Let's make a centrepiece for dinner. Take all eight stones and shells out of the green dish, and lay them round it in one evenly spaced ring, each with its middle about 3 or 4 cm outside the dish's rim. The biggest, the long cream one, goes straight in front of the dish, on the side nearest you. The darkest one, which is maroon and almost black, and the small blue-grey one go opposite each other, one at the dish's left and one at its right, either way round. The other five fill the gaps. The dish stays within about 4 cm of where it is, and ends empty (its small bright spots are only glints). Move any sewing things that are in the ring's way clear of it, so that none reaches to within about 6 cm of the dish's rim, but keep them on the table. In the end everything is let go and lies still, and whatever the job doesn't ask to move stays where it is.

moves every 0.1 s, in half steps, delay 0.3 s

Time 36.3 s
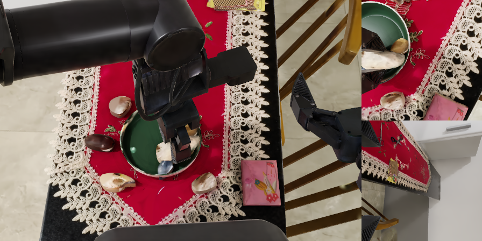C561 R555673368485526595599502515103e568702244 L497719356500600501538501407028e441618322

hold
L500478500
L500454500
L489440475502512500490
L480440446502524500490
L469462425500530500490
L466484417502534500490e441462481
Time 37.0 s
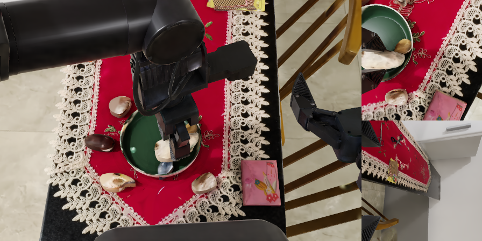C561 R555673368485526595599502515103e568702244 L496714354500600500537500407028e440615321

L470514429502530500490e456478487
L472530447502522502490
L485546472500512502490
L495554489
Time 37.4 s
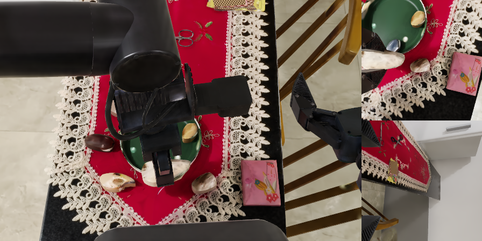C561 R555673368485526595599502515103e568702244 L491709339500600500516500401028e430609319

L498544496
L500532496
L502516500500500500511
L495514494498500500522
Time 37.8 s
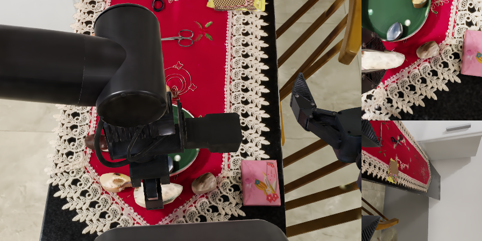C561 R555673368485526595599502515103e568702244 L488717334500600501508501400027e427611318

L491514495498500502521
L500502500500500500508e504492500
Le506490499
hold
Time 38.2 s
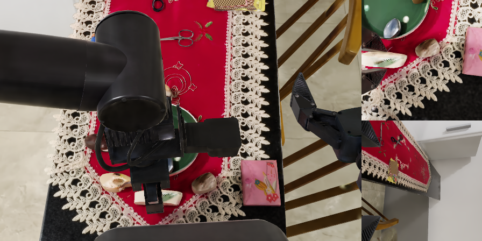C561 R555673368485526595599502515103e568702244 L488719334500600500508500400031e427613319

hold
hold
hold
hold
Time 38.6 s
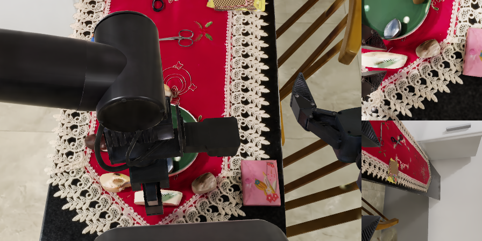C561 R555673368485526595599502515103e568702244 L488720334500600501509501400036e427611319

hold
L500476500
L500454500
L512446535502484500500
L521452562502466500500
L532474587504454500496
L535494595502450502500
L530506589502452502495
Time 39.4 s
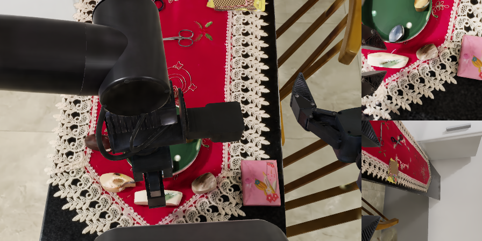C561 R555673368485526595599502515103e568702244 L490712336500600499516499401036e429608318

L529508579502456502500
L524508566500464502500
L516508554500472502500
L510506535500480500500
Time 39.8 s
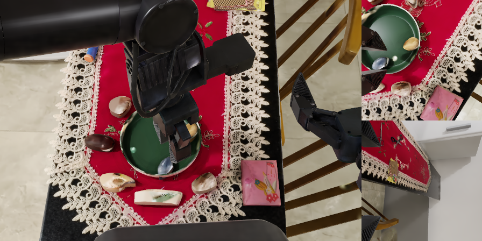C561 R555673368485526595599502515103e568702244 L497709354500600500549500413032e441608320

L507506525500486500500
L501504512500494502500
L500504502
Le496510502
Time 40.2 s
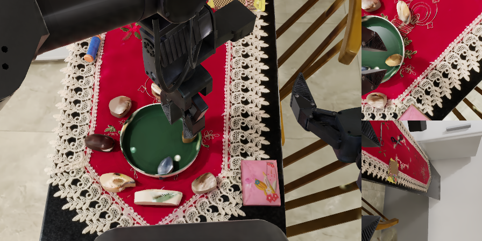C561 R555673368485526595599502515103e568702244 L500710363500600500564500423031e451611320

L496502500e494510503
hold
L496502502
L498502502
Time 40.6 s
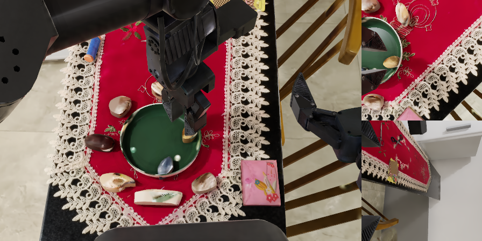C561 R555673368485526595599502515103e568702244 L501710364499600500565501424031e453612320

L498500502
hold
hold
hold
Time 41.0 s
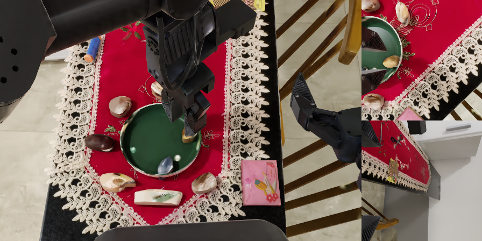C561 R555673368485526595599502515103e568702244 L500711364499600500565500424031e452613320

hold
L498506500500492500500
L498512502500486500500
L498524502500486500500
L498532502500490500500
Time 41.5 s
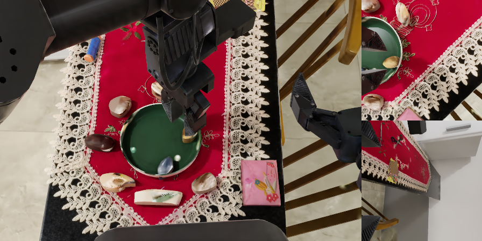C561 R555673368485526595599502515103e568702244 L500711364499600500566501425031e452613320

L498534498
L500530498
L500524498e494528505
L500518498e493528505
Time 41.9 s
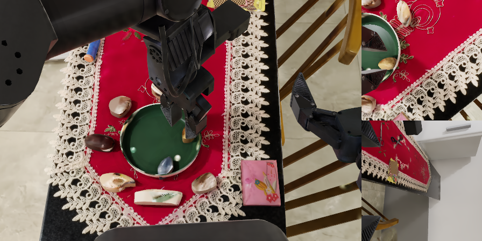C561 R555673368485526595599502515103e568702244 L500715365500600500572501430031e452616321

L505510493498498498469
L502504498498498498469
L502500500500500498479
L502500500500500500487
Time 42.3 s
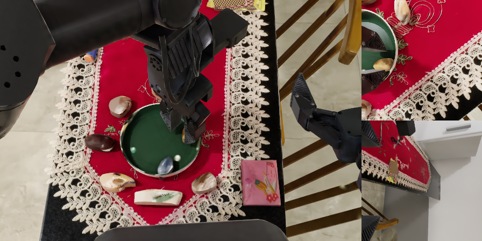C561 R555673368485526595599502515103e568702244 L500719365499600501572501431026e451620322

L502500498500500500487
L502500498500500500487
hold
hold
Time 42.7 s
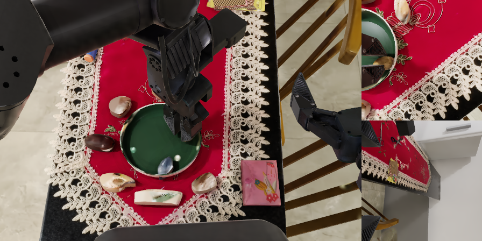C561 R555673368485526595599502515103e568702244 L500719365500600500573500431014e451621322

hold
L500476500
L500452500
L511438523504482498490
L521438544507464493490
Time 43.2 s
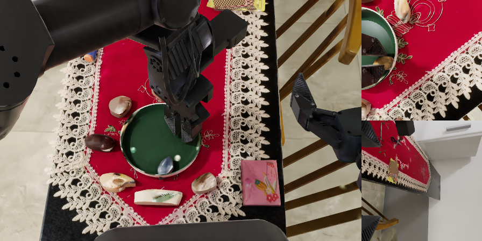C561 R555673368485526595599502515103e568702244 L500719364500600500573500431014e451620322

L523464560509452493490
L525486562507446491490e500528504
L520516550505456493490e495550507
L524540530501466490490
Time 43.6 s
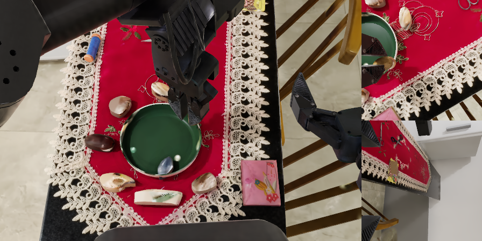C561 R555673368485526595599502515103e568702244 L504708369503600502584498445014e451617321

L515554510497482494490
L504556500498494498490
L502542496e500546500
L501528494e498542500
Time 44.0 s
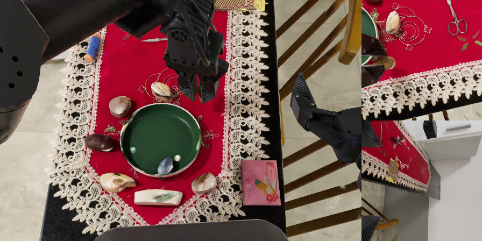C561 R555673368485526595599502515103e568702244 L508711379507599508596495472014e451623322

L509518493
L504512496
L502504500500500500514
L502500500500502500507
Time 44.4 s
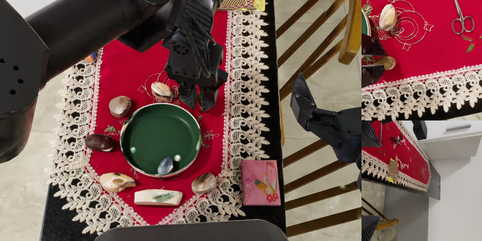C561 R555673368485526595599502515103e568702244 L508719379507599507596495473014e451630322

L502500500500502500505
Le500514500
Le500514500
L506502495
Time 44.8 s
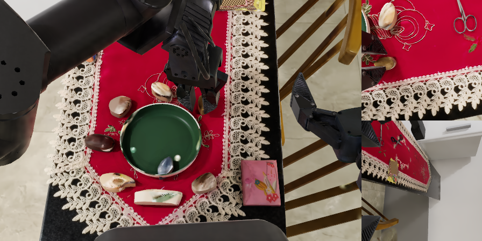C561 R555673368485526595599502515103e568702244 L508720379507600507596495473021e451631322

hold
L496498502
L498498502
hold
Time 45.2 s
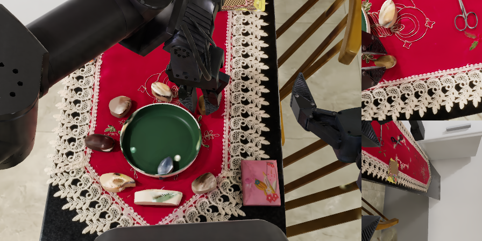C561 R555673368485526595599502515103e568702244 L508720378507599507596495473021e451633322

hold
hold
hold
hold
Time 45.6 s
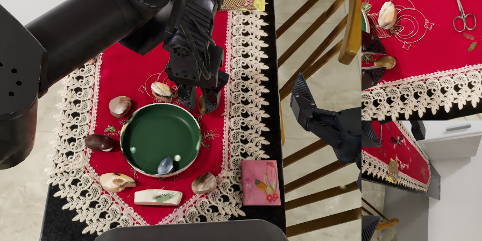C561 R555673368485526595599502515103e568702244 L508719378507599507596495473021e451633322

L500474500
L500448500
L480444466498488500500
L456456431494476503500
L438480402491474505508e357518486
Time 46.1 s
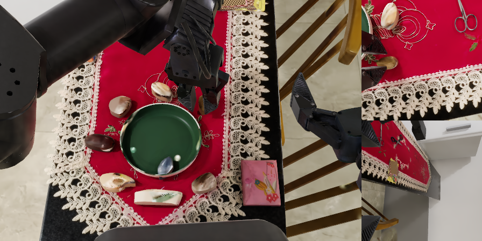C561 R555673368485526595599502515103e568702244 L508717378507600506596495473021e448632322

L439494404493476505508e379526478
L455506410490480501509
L460506428493482505506
L472502453496488502505
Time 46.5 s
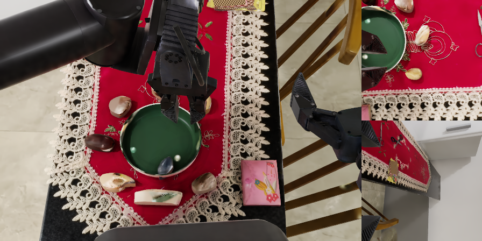C561 R555673368485526595599502515103e568702244 L499710364502600504599499489024e429630321

L482504466498494502500
L490502483
L497502492
hold
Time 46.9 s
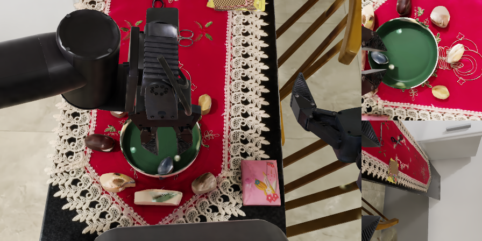C561 R555673368485526595599502515103e568702244 L493710352500600501600500500032e417632318

hold
L496516498498496500500
L494530499498492500500
L496538498
L498538496
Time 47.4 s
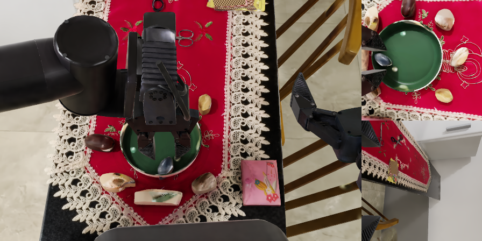C561 R555673368485526595599502515103e568702244 L492711350499600500600501501032e416633317

L500530498
L502522498
L502512500500500500468
L502504498500500500468
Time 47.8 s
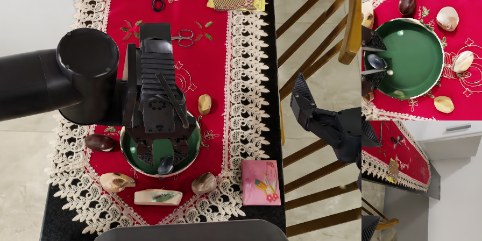C561 R555673368485526595599502515103e568702244 L491717350499600500600501504032e415635317

L502500500500500498477
L502500500500500500482
L502500500500500500482
L502500500500500500482
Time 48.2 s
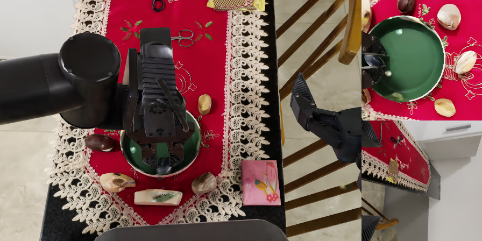C561 R555673368485526595599502515103e568702244 L491719350499600500600501504019e416636317

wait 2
L502476500
L500452500
L535438522502508498490
L567438539502516500490
L594460548502522500490
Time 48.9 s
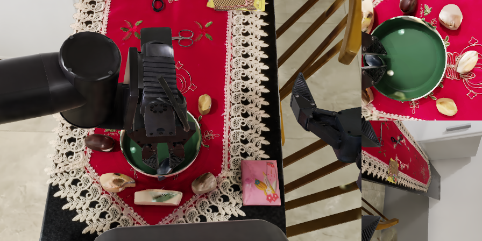C561 R555673368485526595599502515103e568702244 L492717350499600499600501504019e417635317

L607482552502524500490
L592510544502520500490
L578528531502516498490
L540546516500508500490
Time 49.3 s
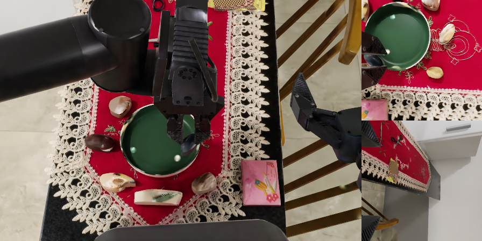C561 R555673368485526595599502515103e568702244 L505708357499600499600501492019e430632321

L514556502
L500546498e511538495
L500532496e506532495
L505516493498500498514
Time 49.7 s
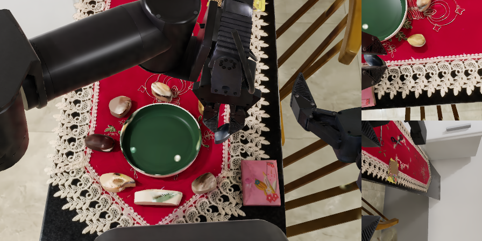C561 R555673368485526595599502515103e568702244 L517714363500600501599500483019e448634322

L502506496498500500512
L500500500500500500510
hold
hold
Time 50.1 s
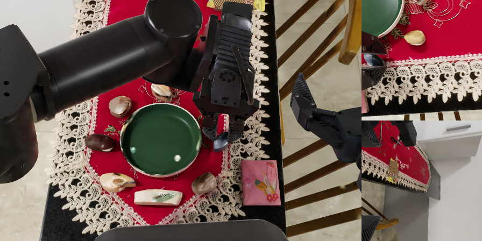C561 R555673368485526595599502515103e568702244 L517720363499600500599501483023e449639321

hold
hold
L500478500
L500456500
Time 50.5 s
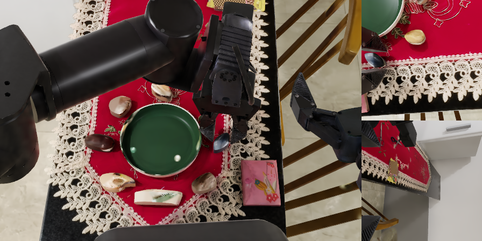C561 R555673368485526595599502515103e568702244 L517720363499600500599501483029e449639322

L476426505502500500506
L452412505504500500506
L412436508510500499517
L384468507512500499515
L366484505510498501523
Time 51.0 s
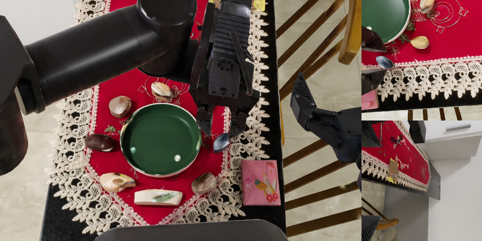C561 R555673368485526595599502515103e568702244 L514710362499600500598501483032e444636322

L368484505510498501516
L369484503510500501523
L369484501510498501516e396468452
L369484501510498499523e401466445
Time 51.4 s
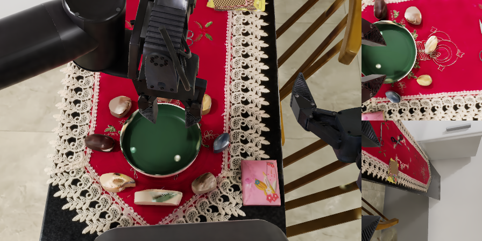C561 R555673368485526595599502515103e568702244 L492704363499600507598502483053e421631319

L366482503510498501516
L378484504510498501521
L389488501508498501514
L411488500506498501515
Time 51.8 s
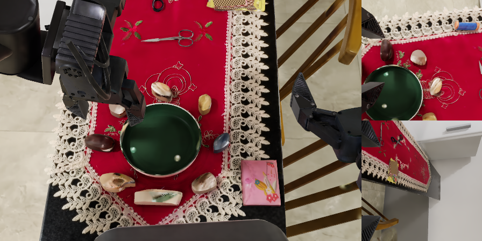C561 R555673368485526595599502515103e568702244 L466701363500599514598503482077e401627309

L428490502506498499510
L452492502504500500509
L464492500502500500505
L484494502
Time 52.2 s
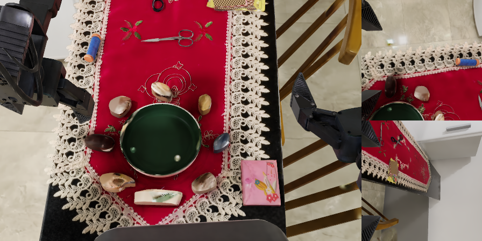C561 R555673368485526595599502515103e568702244 L446699363499598519598504483096e389626299

L492496503
hold
hold
hold
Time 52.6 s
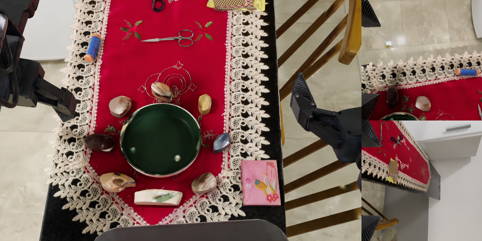C561 R555673368485526595599502515103e568702244 L440699363499598520598504483103e386626295

hold
hold
hold
hold
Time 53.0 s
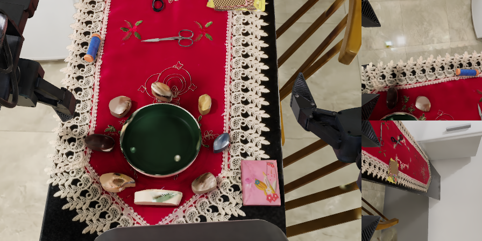C561 R555673368485526595599502515103e568702244 L440699363499598520598504483103e386626295

hold
hold
hold
hold
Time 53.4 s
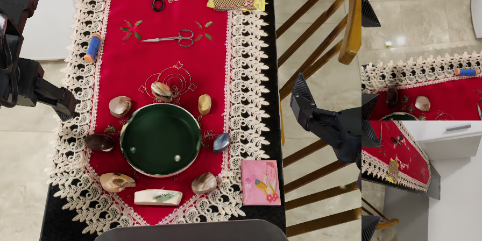C561 R555673368485526595599502515103e568702244 L440698363499598520598504483103e385626295

hold
hold
hold
hold
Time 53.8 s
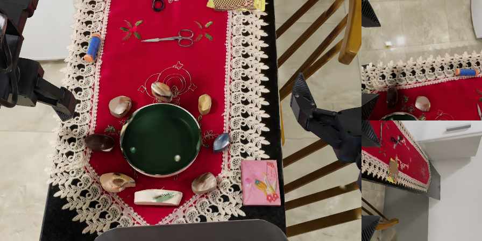C561 R555673368485526595599502515103e568702244 L440698363499598520598504483103e385626295

done
